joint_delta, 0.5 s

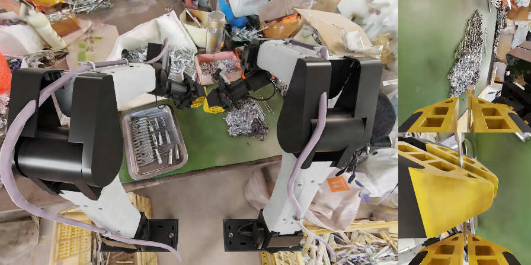R joints 2 123 95 -77 -54 -17, 356 -21 112, -19 81 -56, 10 -55 -83, 1. L joints -7 112 74 -29 53 -31, 402 -9 99, 16 -81 -56, 13 -55 83, 11. Camera 56 7 550, 44 0 -90, 0 -100 0

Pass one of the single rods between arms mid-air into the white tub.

R503500500500506501499 L500500500500505501489
